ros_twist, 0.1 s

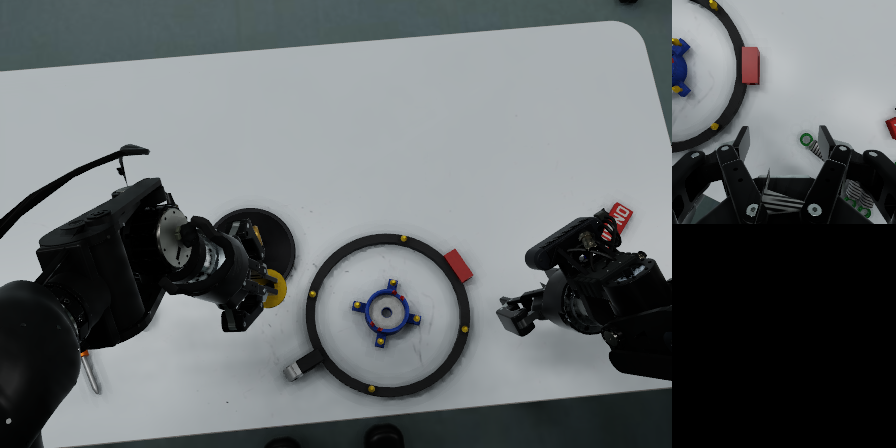R 323 -265 72, 30 15 -94, 42 -91 -1, 71. L 357 74 145, -2 -36 -93, 99 -14 4, 11. Camera 159 14 1044, 28 -4 -96, -13 -99 0

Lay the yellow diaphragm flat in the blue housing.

right_twist: {linear: {x: 0.000, y: 0.000, z: 0.000}, angular: {x: 0.00, y: 0.00, z: 0.00}}
right_gripper: {position: 0.072}
left_twist: {linear: {x: -0.017, y: -0.056, z: -0.002}, angular: {x: -0.06, y: 0.03, z: -0.02}}
left_gripper: {position: 0.000}
